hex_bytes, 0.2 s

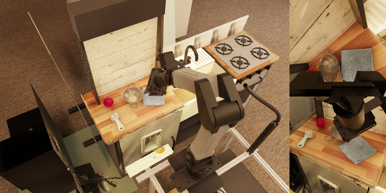R 16 784 621, -43 76 48, 87 50 -1, 22. Camera 860, 0 79 61, 100 0 0

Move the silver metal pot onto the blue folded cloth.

8077F68DC80A8127F8C91
